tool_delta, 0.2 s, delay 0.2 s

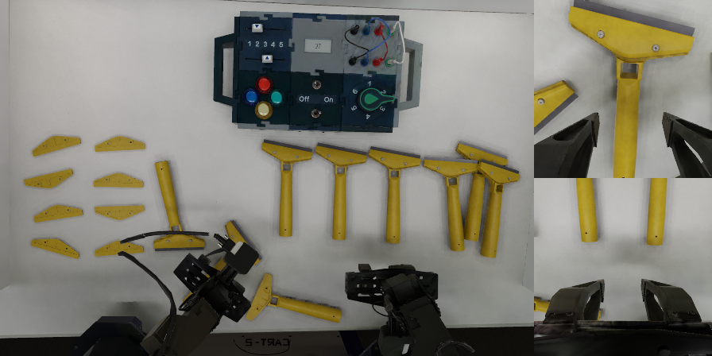R 204 762 -239, 0 100 -1, 100 0 -2, 44. L -107 824 -268, 1 100 0, 76 -1 -65, 55. Camera 875, -1 100 -8, 100 1 0

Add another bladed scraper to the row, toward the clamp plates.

R500500500500500500501 L498499531500500500501
